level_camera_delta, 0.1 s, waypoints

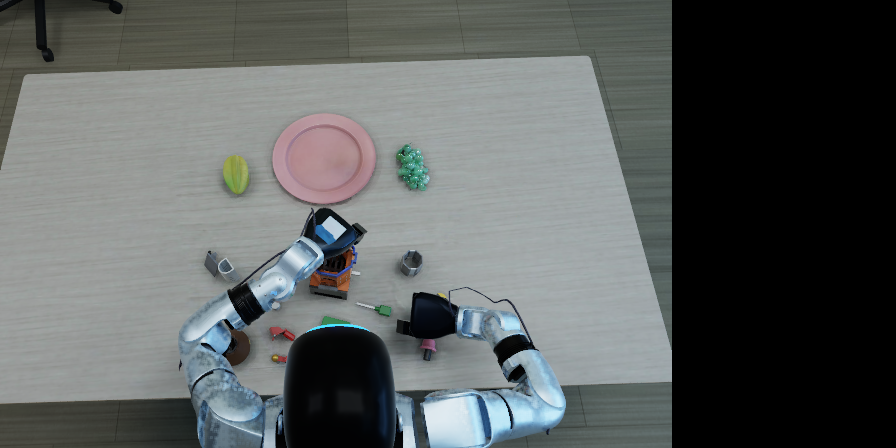R 161 1045 210, 2 99 -13, -99 1 -12, 21, tips -51 68 119, -49 96 126, -62 41 42. L -16 927 319, -3 100 -1, 82 3 57, 84, tips 12 36 133, 15 133 131, 45 43 58. Camera 1082, -1 92 38, 100 1 0

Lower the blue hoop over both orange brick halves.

R500500500500500500507t500502500i500499500 L501502500500500500457i500500500
